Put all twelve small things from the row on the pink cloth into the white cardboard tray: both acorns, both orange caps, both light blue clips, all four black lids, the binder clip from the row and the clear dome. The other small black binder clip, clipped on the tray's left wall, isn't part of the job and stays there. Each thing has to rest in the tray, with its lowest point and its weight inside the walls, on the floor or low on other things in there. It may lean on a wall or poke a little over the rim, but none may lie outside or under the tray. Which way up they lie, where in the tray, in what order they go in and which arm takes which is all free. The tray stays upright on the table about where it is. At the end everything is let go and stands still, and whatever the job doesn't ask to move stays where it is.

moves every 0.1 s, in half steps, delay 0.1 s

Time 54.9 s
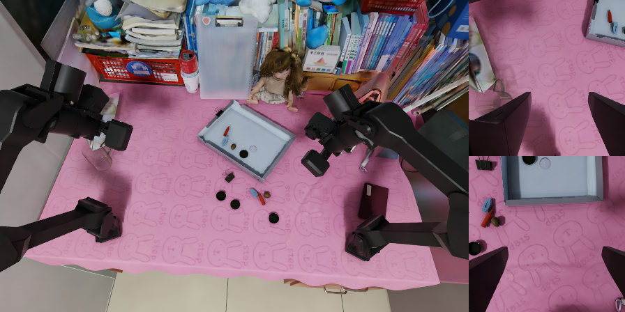C560 R556664344476594524557494582086 L427639347518586548593501463051

R382638437490406483500
R408622429490420487500
R440594437493438490500
R466558458496462495500
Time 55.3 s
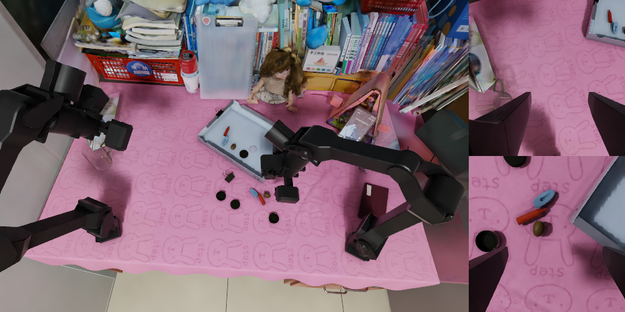C560 R534690332478598502499498600086 L427639347518586548593501463051

R490524483499484498500
R498504497
hold
hold
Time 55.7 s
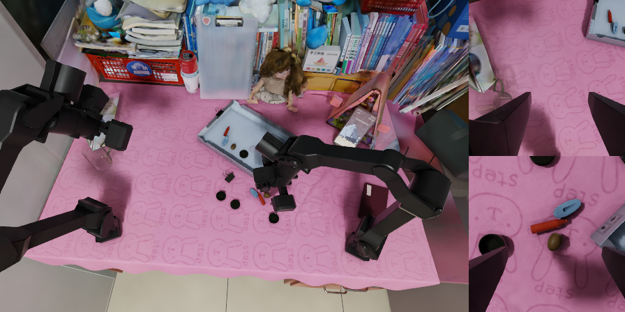C560 R532695328479598498487499599086 L427639347518586548593501463051

hold
R500502500500498500460
R500506500500494500460
R501510502500494500460
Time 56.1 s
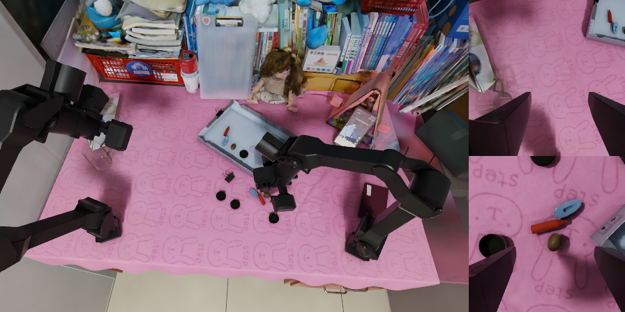C560 R532695328479598498486499599061 L427639347518586548593501463051

R501510502500494500482
R500508500500494500500
R498508501502492499500
R500518500
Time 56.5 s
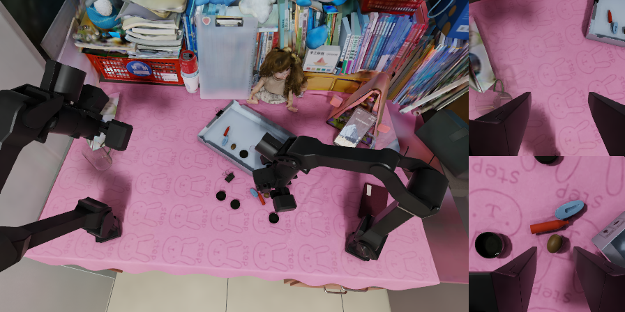C560 R531697328479598497482499598033 L427639347518586548593501463051

R500528500
R500532500
R500530500
R500530500
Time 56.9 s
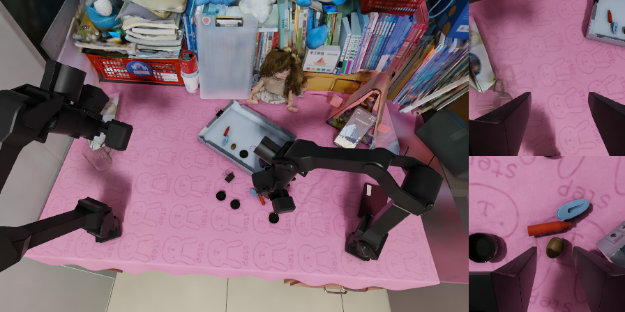C560 R531702329479598497480499598033 L427639347518586548593501463051

R502530499
R503518500
R503508500499500498476
R502504499499500498476
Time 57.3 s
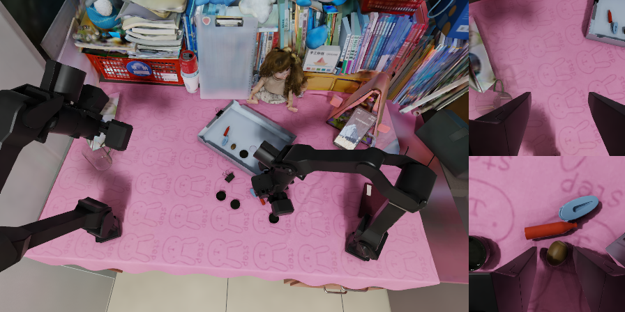C560 R531706328480598497480499598026 L427639347518586548593501463051

R500504500500500500490
R500502500500500500494
R503490500500500500494
R500478500500500500494
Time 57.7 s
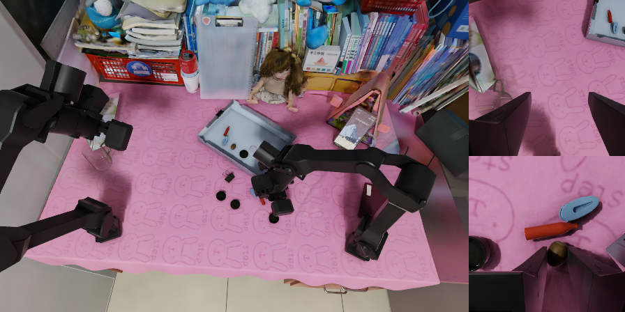C560 R531706328480598497480499598015 L427639347518586548593501463051

R500470500
R500468500
R500470500
R500470500
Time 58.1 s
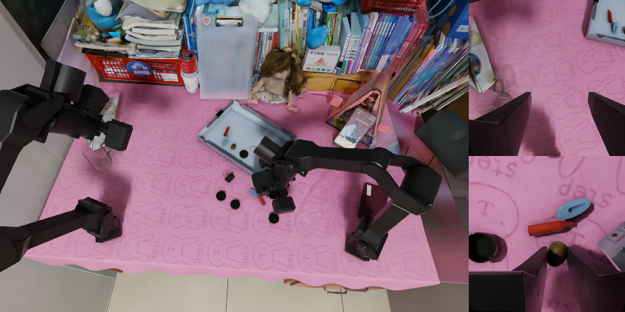C560 R531701329480598497480499598015 L427639347518586548593501463051

R502472499
R501472502
R500484500500500500504
R500496500500500500490
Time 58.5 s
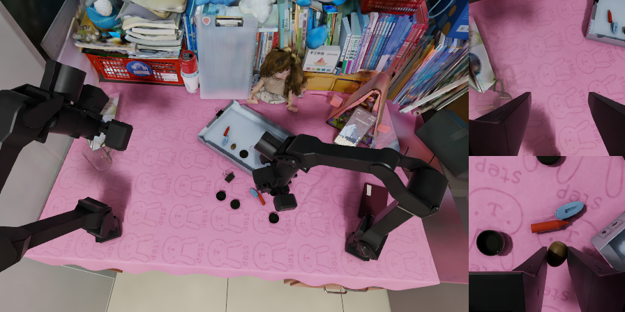C560 R531695329480598497480499598015 L427639347518586548593501463051

hold
R500500500500500500504
R497500512500508500500
R490500543499528498500
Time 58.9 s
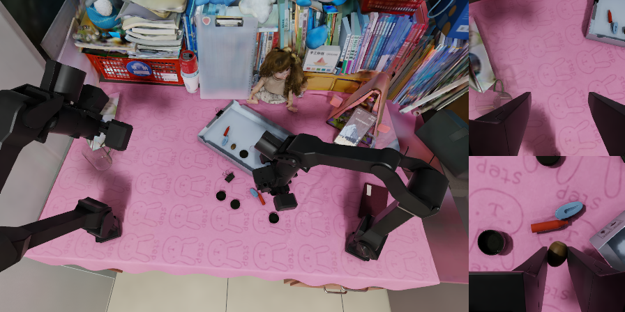C560 R531695329480598497480499598015 L427639347518586548593501463051

R483498580499552496500
R483500606500568497500
R487504612500572497500
R494506598499562498500
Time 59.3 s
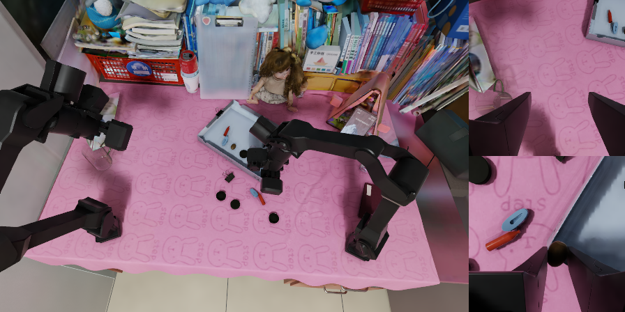C560 R528695345482598504516499599015 L427639347518586548593501463051

R498506567500542500500
R499504528500516500500
R499500506
hold
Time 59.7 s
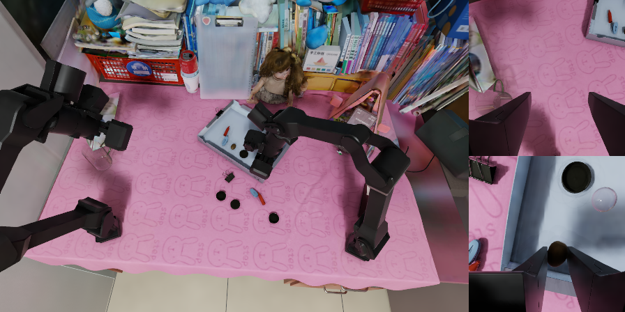C560 R528696356484598508540499592015 L427639347518586548593501463051

hold
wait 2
R500512500
R500524500
R500530500
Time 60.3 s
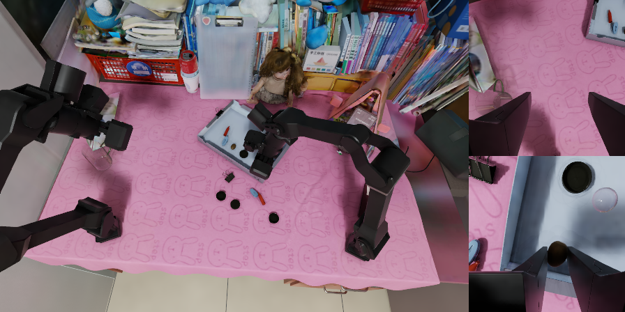C560 R528698356484598508540499592015 L427639347518586548593501463051

R500530500
R500528500
R502522499
R502514499500500500514
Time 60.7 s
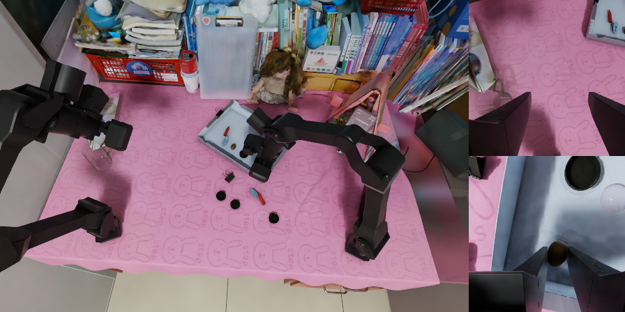C560 R528703357484598508540499592015 L427639347518586548593501463051

R502508499500500500513
R500492497499500498508
R500480500
R500472500500500500522
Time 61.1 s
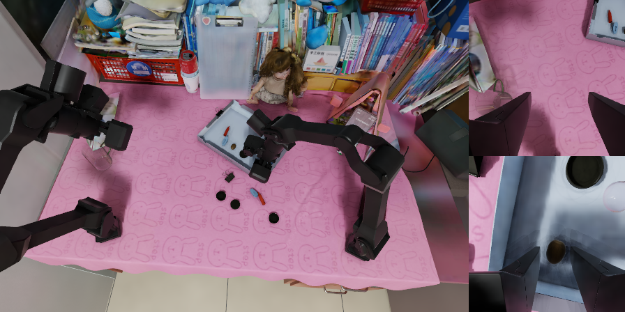C560 R528703356485599507540499592027 L427639347518586548593501463051

R500470500501500502522
R499468498500500500511
R500470500
R500476500
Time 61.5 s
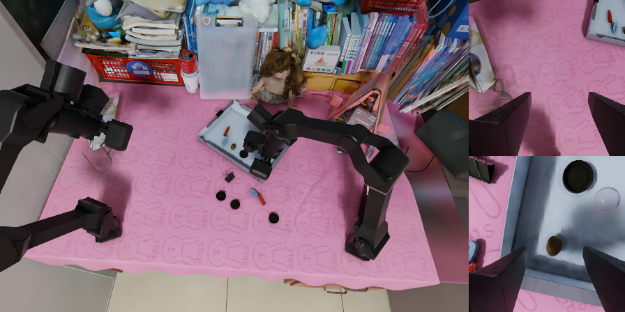C560 R528697356485599507540499592050 L427639347518586548593501463051

R502490499
hold
hold
hold
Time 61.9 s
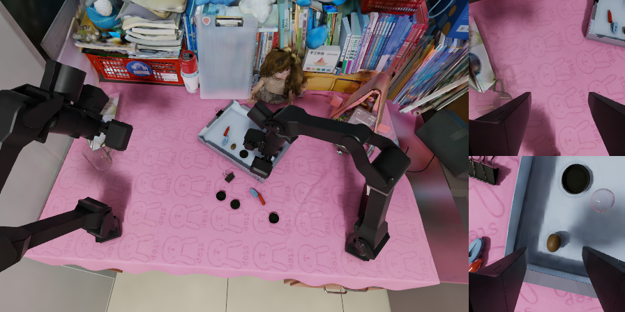C560 R528695356485599507540499592050 L427639347518586548593501463051

hold
R496500475499496498500
R490502414495486494500
R494508346493474488500
R514512306494466482500
R539516307496464478500
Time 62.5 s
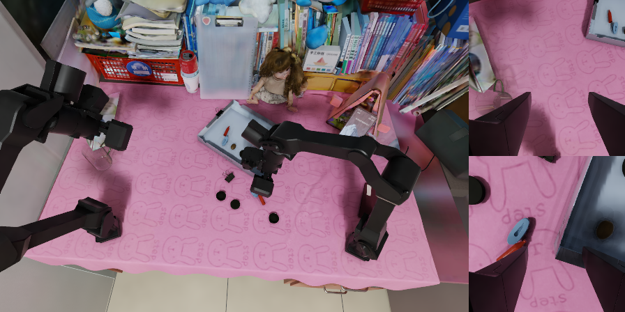C560 R527696336490599503528500596050 L427639347518586548593501463051

R553516345498470481500
R545512403499480488500
R521504464499492496500
R505500494
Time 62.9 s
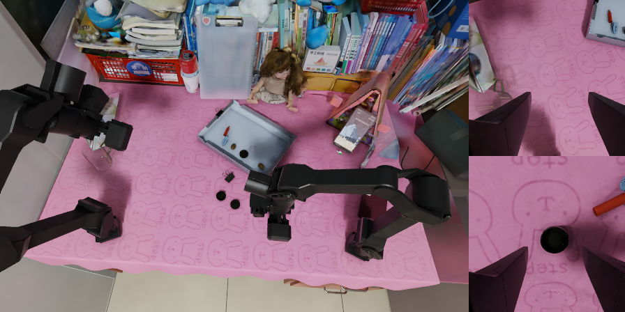C560 R535698309500600500510500599050 L427639347518586548593501463051

hold
hold
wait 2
R500512503
R500524503
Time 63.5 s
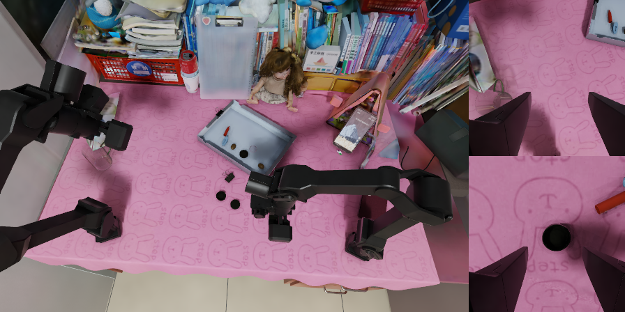C560 R536698309500600500510500599050 L427639347518586548593501463051

R501532502
R500530500
R501528502
R501526502
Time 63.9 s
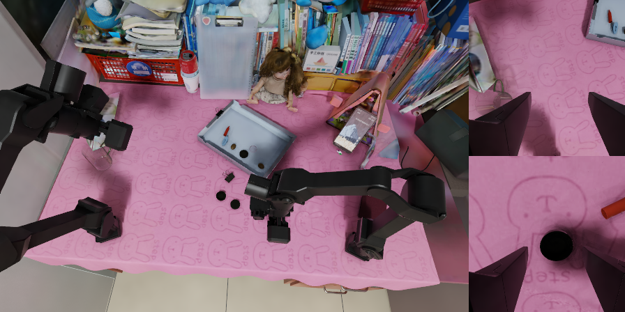C560 R536703309500600500510500599050 L427639347518586548593501463051

R500524500
R500514500500500500473
R502508499502500499473
R502502499502500499487
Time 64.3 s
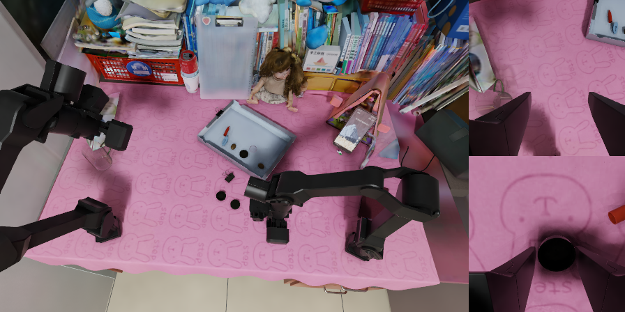C560 R536707309500600500510500600032 L427639347518586548593501463051

R500500500500500500495
R502490499500500500494
R502478499500500500494
R500470500500500500504
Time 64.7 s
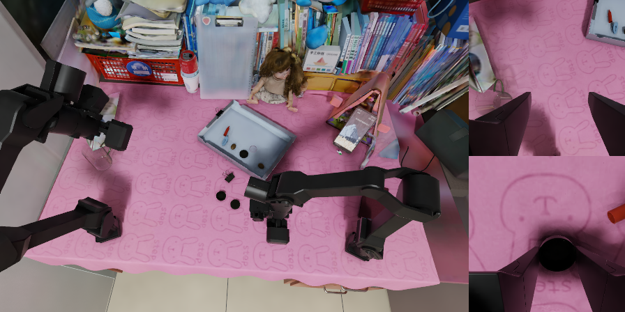C560 R536706309500600501510499600029 L427639347518586548593501463051

R500470500
R498470501
R500470500
R498478501
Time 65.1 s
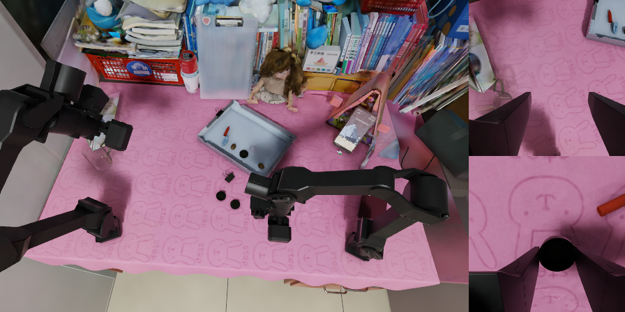C560 R536700309500600501510499600029 L427639347518586548593501463051

R500490500
hold
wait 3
R492498513501506502500
R475494549501522504500
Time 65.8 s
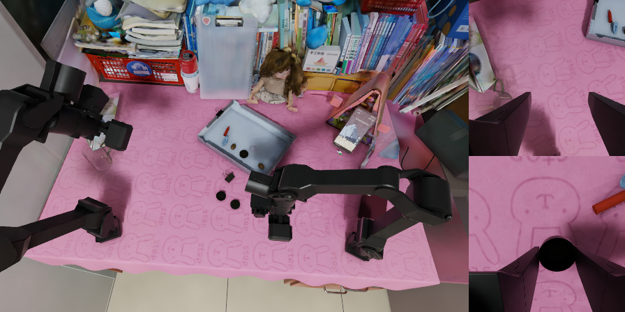C560 R536698310500600501510499599029 L427639347518586548593501463051

R458486600503542510500
R451482647505560514500
R462484679506570515500
R483488693509572516500
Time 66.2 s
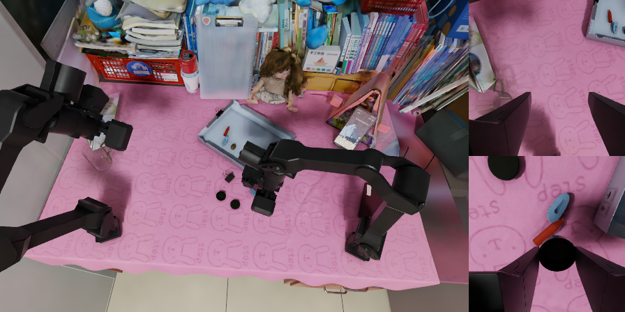C560 R528696332494600505541498591029 L427639347518586548593501463051

R507492685508566514500
R520496653507554512500
R519498598503534508500
R507500540502514503500
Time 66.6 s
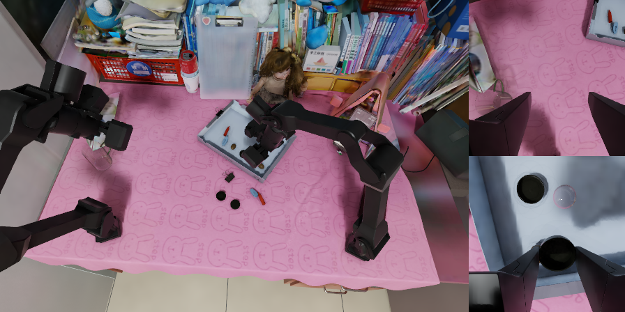C560 R529695365490599513575499566029 L427639347518586548593501463051

R500502507
hold
hold
hold
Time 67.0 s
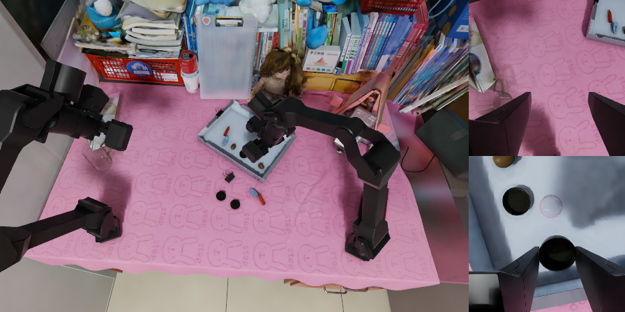C560 R530695367489598514577499564029 L427639347518586548593501463051

hold
R500510500
R500522500
R498530501
R500532500
R500530500
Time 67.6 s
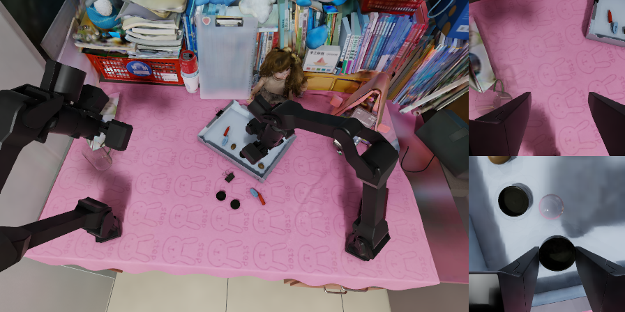C560 R530699368489598514577499564029 L427639347518586548593501463051

R500528500
R500522500
R500512500499500498514
R502506499499500498514
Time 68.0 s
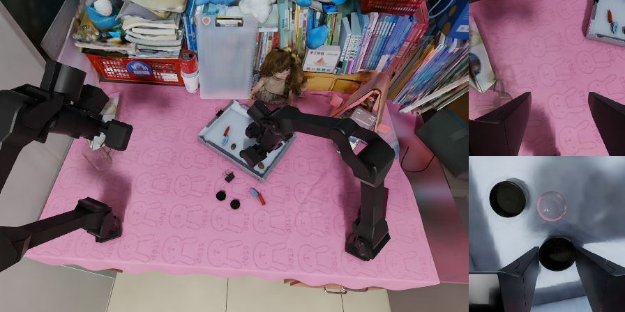C560 R530704368489598514577499564031 L427639347518586548593501463051

R500492500500500500509
R502480499
R500470500500500500506
R500470500500500500507
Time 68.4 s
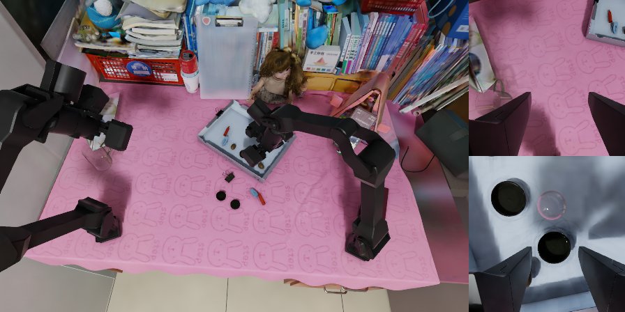C560 R530702368490599514577499564044 L427639347518586548593501463051

R500470500
R500470500
R500478500
R500492500
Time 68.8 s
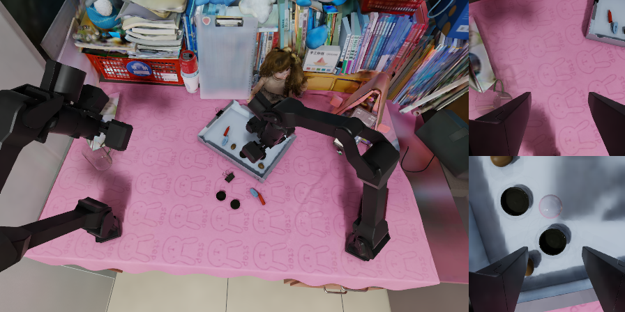C560 R530696368489598514577499564049 L427639347518586548593501463051

hold
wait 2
R479500489499494498500
R428500454494478495500
R372500404490458490500
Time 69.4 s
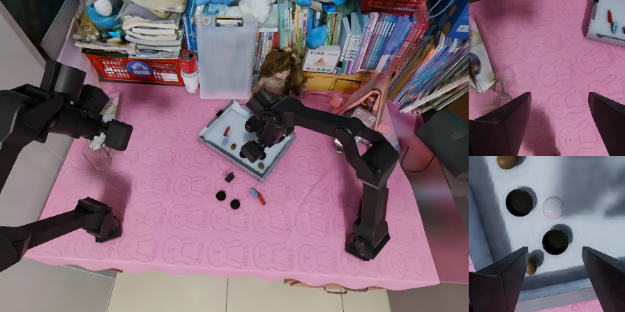C560 R527695366490599513575499566049 L427639347518586548593501463051

R345502359488446484500
R353504335488444484500
R385506341491450484500
R432506391494468489500
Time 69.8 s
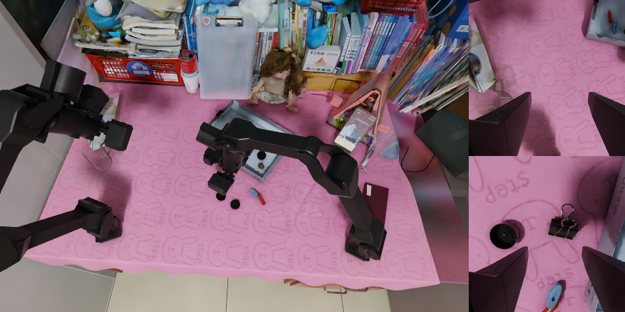C560 R499696338497600502546499589049 L427639347518586548593501463051

R476504455499488496500
R498500494
hold
hold
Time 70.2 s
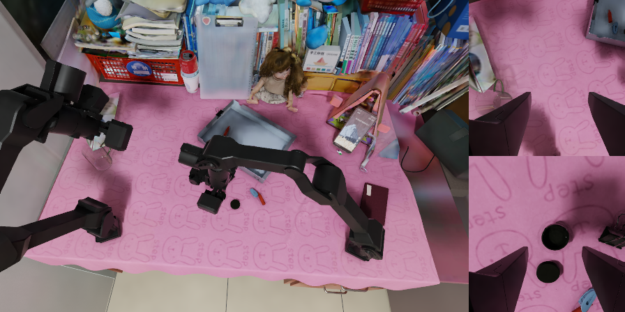C560 R493697328500600501538499593049 L427639347518586548593501463051

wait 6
R500512500
R501524502
R501530502
R501530502
